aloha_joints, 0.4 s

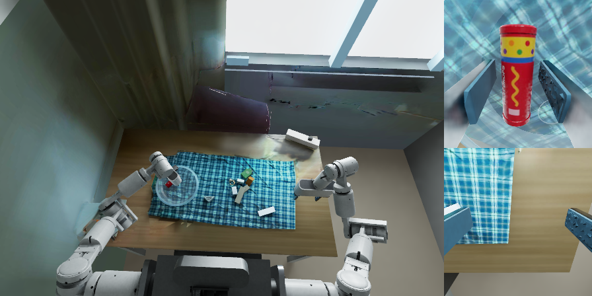R joints -49 57 78 -101 46 132 22, 406 -419 134, 0 -1 -100, -1 -100 1, 94. L joints -132 -85 143 -76 -34 93 -10, 515 256 25, 8 -6 -99, -63 -77 0, 41. Camera 22 -21 1288, 49 1 -87, 4 -100 1
[-2.298, -1.485, 2.503, -1.328, -0.602, 1.628, -0.183, 0.44, -0.856, 0.999, 1.363, -1.768, 0.800, 2.307, 0.382, 1.00]

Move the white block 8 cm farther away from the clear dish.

[-2.298, -1.486, 2.503, -1.327, -0.602, 1.628, -0.183, 0.44, -0.856, 0.999, 1.363, -1.768, 0.800, 2.307, 0.382, 0.98]
